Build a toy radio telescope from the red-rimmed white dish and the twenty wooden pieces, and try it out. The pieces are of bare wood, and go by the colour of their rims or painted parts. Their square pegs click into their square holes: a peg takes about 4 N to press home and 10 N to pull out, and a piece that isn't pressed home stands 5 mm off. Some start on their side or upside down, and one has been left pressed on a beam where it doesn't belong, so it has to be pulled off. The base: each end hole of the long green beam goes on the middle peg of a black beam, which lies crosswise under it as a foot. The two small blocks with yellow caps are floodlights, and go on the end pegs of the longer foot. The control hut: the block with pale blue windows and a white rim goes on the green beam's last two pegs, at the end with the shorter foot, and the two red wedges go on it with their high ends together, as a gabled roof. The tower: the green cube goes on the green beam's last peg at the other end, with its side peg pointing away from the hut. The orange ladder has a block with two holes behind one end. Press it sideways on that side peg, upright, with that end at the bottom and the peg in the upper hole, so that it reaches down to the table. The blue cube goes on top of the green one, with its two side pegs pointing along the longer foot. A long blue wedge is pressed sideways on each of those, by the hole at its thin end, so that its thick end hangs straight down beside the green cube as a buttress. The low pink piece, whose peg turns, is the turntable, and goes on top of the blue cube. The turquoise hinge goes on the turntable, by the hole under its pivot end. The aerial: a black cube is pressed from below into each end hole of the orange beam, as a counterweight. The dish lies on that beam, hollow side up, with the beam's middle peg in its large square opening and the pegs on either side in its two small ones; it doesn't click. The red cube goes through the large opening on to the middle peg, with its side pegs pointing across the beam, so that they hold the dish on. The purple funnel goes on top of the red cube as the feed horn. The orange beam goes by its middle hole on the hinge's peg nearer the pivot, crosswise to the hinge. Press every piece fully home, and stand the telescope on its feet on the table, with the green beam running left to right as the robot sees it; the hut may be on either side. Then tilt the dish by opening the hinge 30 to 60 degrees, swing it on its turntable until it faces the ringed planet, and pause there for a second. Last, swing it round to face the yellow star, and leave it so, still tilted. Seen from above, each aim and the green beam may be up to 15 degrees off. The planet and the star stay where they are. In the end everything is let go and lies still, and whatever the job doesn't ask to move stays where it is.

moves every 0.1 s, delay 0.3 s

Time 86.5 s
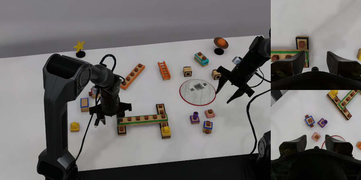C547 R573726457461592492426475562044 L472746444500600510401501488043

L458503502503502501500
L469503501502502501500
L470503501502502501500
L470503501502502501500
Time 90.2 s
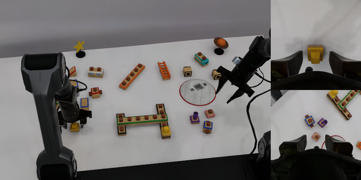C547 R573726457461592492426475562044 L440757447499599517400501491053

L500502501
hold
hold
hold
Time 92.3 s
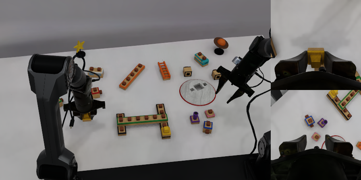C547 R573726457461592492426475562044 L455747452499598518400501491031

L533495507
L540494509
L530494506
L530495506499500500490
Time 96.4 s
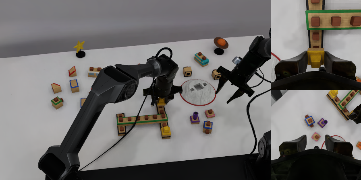C547 R573726457461592492426475562044 L522751472499598517400501491031

hold
L500501499
L499504498
L499505498
L498506498
L499505499
L500505499
L500506499
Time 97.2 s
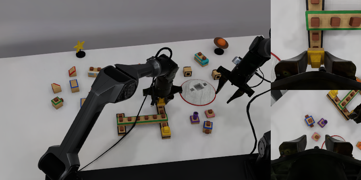C547 R573726457461592492426475562044 L521751471499599517400501490031

L500507499
L500507500
L500507500
L500507499
L499508499
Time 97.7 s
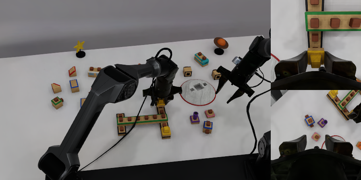C547 R573726457461592492426475562044 L521752471499599517400501490031

L499508499
L499507499
L499507499
L499507499
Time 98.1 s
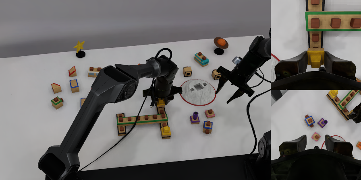C547 R573726457461592492426475562044 L521752471500599517401501490031

L499506499
L499504500
L499502500
L499502500
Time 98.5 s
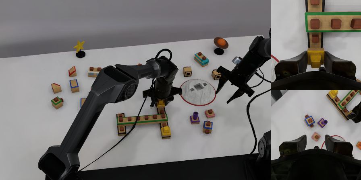C547 R573726457461592492426475562044 L521753471500599517400502490031

hold
hold
hold
hold
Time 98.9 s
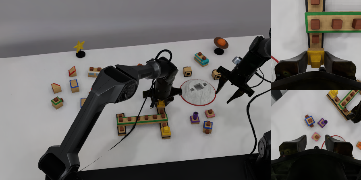C547 R573726457461592492426475562044 L521754471500598517400501490031

hold
L500501500
L501504501
L496517495497499503490
L492529490494499505490
L491530489494499505490
L489534486492498506490
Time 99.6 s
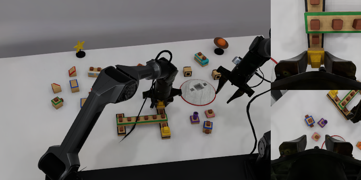C547 R573726457461592492426475562044 L521755471499599517400501491031

L486542482491496507490
L486540482491500506490
L485539483492504506490
L490526489495503504490
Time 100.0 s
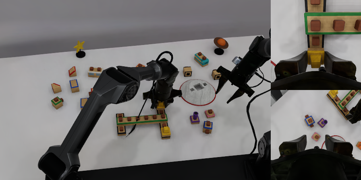C547 R573726457461592492426475562044 L521756471498599516401499489031

L495512495498500501490
L499503499500500499490
L501494502501500498490
L501495502
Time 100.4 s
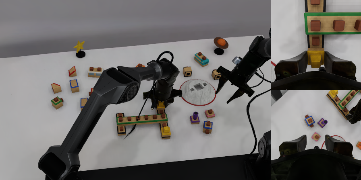C547 R573726457461592492426475562044 L521756471497599516401499490031

L501497501
L501497501
L501497501
L500497501
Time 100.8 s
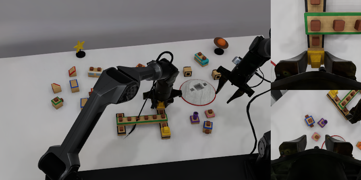C547 R573726457461592492426475562044 L521756471498599516401500490031

L500497501
L501497501
L501497501
L500497501
L500497501
L500497501
L501497502
L501498502
hold
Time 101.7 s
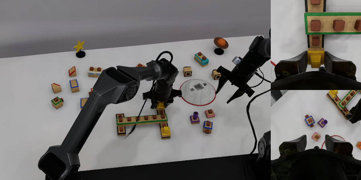C547 R573726457461592492426475562044 L521755471498599516401500490031

L501499501
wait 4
L501499501501500500514
L501499501501500500514
L501499501500500500512
hold
L500502499
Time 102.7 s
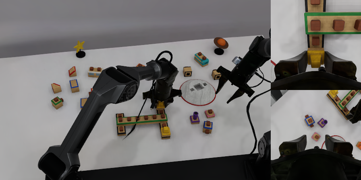C547 R573726457461592492426475562044 L521755471499599516401500490042

L498504498
L498504498
L498497497
L499490497
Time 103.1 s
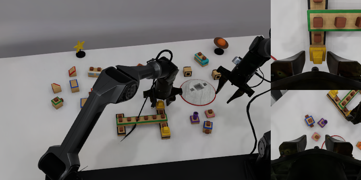C547 R573726457461592492426475562044 L522754472499598517401501490043

L497478497
L496467498
L485470508501501500500
L474478516502502500500
L467488520502502500500
L462496522502502501500
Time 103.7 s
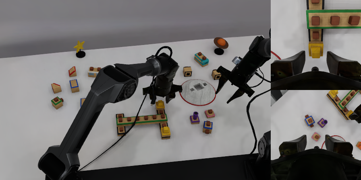C547 R574726457461592492426475562044 L521746472499598518400501491043

L463499524503503500500
L463499526503504500500
L475499518503503500500
L475498518503503500500
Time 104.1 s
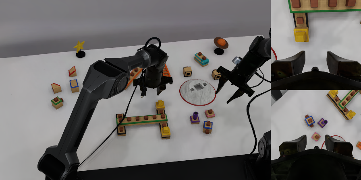C547 R574726457461592492426475562044 L509744479499598519400500492043

L473499520503504500500
L467499524503505500500
L474499518503503500500
L474499518503502499500
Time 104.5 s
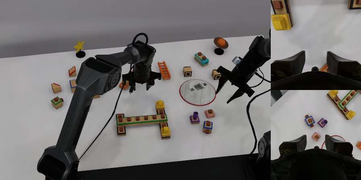C547 R574726457461592492426475562044 L501744485499598522400500496043

L473499519503503499500
L469499523503504499500
L476499517502502499500
L475498519503502499500
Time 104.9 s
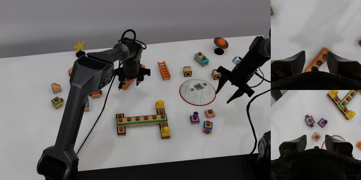C547 R574726457461592492426475562044 L491744492500597524400500499043

L474499522503503499500
L470500526504504499500
L478501519503502499500
L476501520503502499500
